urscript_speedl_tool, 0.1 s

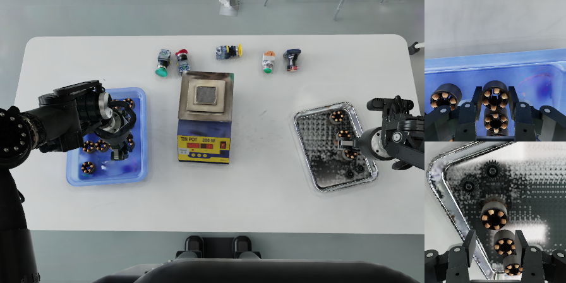R 357 809 219, 2 97 23, -100 0 9, 48. L -257 836 240, 0 100 0, 1 0 -100, 36. Camera 859, -2 96 28, 100 3 0

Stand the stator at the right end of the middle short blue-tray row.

speedl(in_tool([0.042, 0.006, 0.059, 0.00, 0.00, 0.00]), a=5) # right
rq_move(113) # right
speedl(in_tool([0.004, 0.010, -0.065, -0.06, 0.01, -0.01]), a=5) # left
rq_move(112) # left
